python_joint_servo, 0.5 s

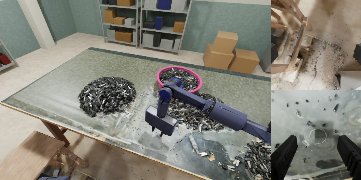R joints -1 84 17 -62 62 92 90, 583 -125 38, 0 -1 -100, -62 -79 1, 44. L joints 73 89 -78 -81 9 46 -17, 443 434 -234, 51 1 -86, 2 -100 0, 82. Base. Camera 217 0 669, 75 -1 -67, 0 -100 1
right.servo_j([-0.014, 1.474, 0.305, -1.080, 1.085, 1.602, 1.578])
right.gripper.move(0.044)
left.servo_j([1.272, 1.552, -1.366, -1.419, 0.163, 0.797, -0.304])
left.gripper.move(0.082)
base.move(0.000, 0.000, 0.000)

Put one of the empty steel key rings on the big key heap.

right.servo_j([-0.026, 1.476, 0.300, -1.080, 1.078, 1.589, 1.582])
